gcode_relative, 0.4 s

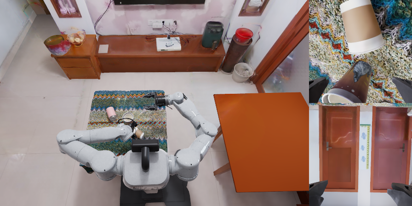R 482 34 294, 0 99 -12, -100 0 0, 77. L 335 143 137, 46 -3 -89, -60 73 -33, 78. Camera -163 -47 1362, 51 0 -86, -1 -100 -1

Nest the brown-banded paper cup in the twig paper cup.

T1 G91 G1 X0.0 Y0.0 Z0.0 A0.0 B0.0 C0.0 S78.8
T2 G91 G1 X-8.4 Y-7.8 Z-13.9 A-5.4 B8.7 C6.1 S78.7
